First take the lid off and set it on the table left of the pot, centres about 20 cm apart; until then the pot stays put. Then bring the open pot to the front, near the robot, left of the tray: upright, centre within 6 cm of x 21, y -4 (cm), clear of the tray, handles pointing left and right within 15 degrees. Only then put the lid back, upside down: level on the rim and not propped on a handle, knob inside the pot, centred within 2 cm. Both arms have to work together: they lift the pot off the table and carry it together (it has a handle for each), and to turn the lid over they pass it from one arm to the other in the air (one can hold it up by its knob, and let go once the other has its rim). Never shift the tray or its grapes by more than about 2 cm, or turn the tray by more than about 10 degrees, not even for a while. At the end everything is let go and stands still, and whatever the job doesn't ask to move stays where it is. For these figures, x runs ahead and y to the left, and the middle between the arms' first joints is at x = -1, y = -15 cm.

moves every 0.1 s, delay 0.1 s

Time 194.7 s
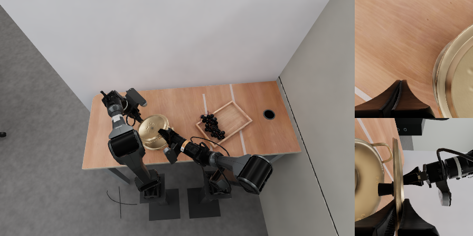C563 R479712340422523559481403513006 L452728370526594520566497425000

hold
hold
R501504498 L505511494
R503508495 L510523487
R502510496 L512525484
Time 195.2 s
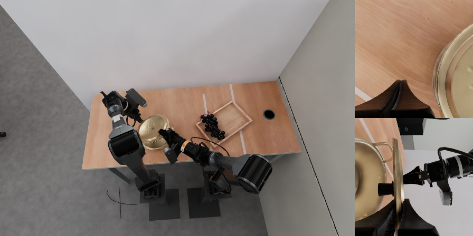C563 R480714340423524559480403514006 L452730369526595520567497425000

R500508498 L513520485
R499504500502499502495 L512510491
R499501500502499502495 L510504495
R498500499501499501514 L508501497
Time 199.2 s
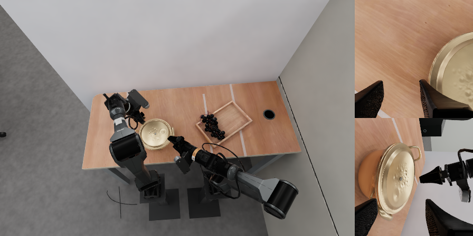C563 R493718329426538556469407521059 L453726370525594524566502425050

R500485501503500504500 L490488503
R498492501 L493500499
R498494501 L494503499
R498494501 L494502499
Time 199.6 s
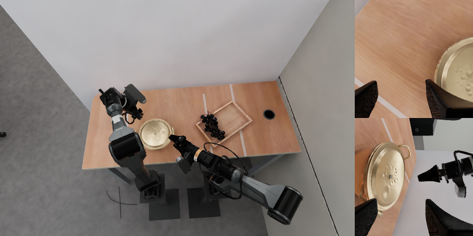C563 R493714329425533557473405518059 L452721371525594525566502425060

R498494501 L494501499
R498495501 L495501499
R499496501 L497501500
R499498501
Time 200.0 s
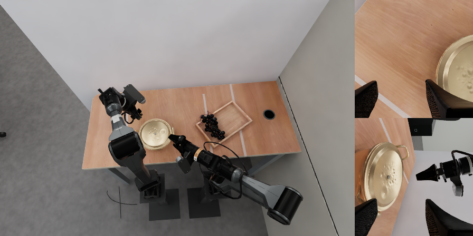C563 R493712329424532557474405518059 L450721371525594523567501426060

hold
hold
hold
hold
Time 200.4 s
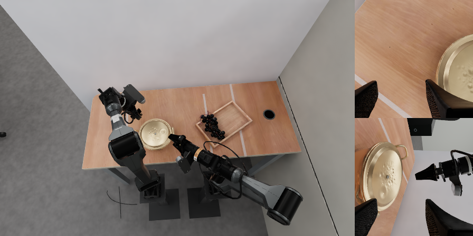C563 R493712329424532557474405518059 L450721371524594523567501426060

hold
hold
hold
hold
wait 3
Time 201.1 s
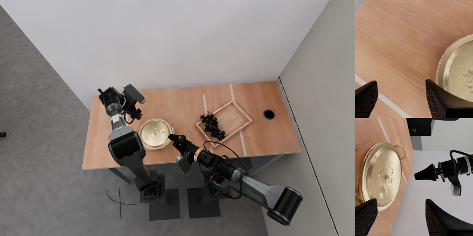C563 R493712330424531557474405517059 L450721371524594523567501426060

hold
hold
hold
hold
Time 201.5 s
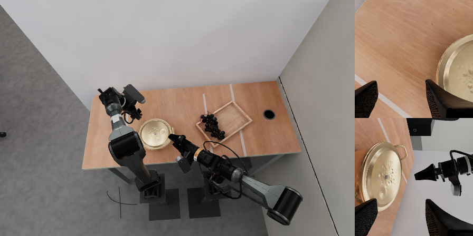C563 R493712330424531557474405517059 L450721371524594523567501426060

done
